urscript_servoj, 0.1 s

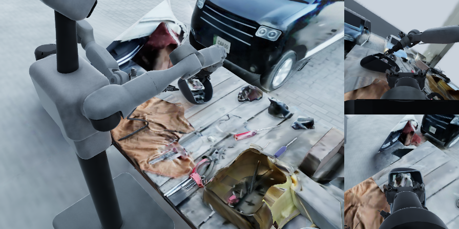R joints 38 83 -112 41 104 -29 -49, 692 33 102, 11 52 -84, 87 -47 -18, 88. L joints 157 45 -90 -126 -95 -33 -41, 482 -36 197, 81 -55 -21, -42 -78 46, 89. Camera -279 -880 1029, 49 56 -66, 75 -66 0
servoj([0.6653, 1.4434, -1.9564, 0.7076, 1.8161, -0.5031, -0.8547]) # right
rq_move(3) # right
servoj([2.7329, 0.7800, -1.5795, -2.1951, -1.6664, -0.5830, -0.7201]) # left
rq_move(2) # left

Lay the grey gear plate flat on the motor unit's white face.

servoj([0.7204, 1.4233, -1.9567, 0.7354, 1.8129, -0.5242, -0.8776]) # right
rq_move(0) # right
rq_move(0) # left
